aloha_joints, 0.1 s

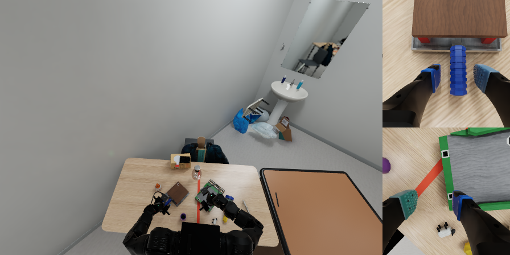R joints 36 37 -61 97 54 -6 -52, 265 -59 110, 15 31 -94, 65 -75 -15, 45. L joints -5 -47 30 66 -28 -28 2, 279 212 29, 48 -41 -78, -65 -76 0, 44. Camera -75 47 1195, 70 1 -72, 4 -100 2
[-0.081, -0.826, 0.516, 1.148, -0.486, -0.480, 0.030, 0.46, 0.635, 0.644, -1.063, 1.692, 0.947, -0.111, -0.902, 0.47]

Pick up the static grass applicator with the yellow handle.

[-0.022, -0.889, 0.488, 1.221, -0.530, -0.476, 0.037, 0.47, 0.551, 0.708, -1.033, 1.760, 0.951, -0.275, -0.897, 0.46]
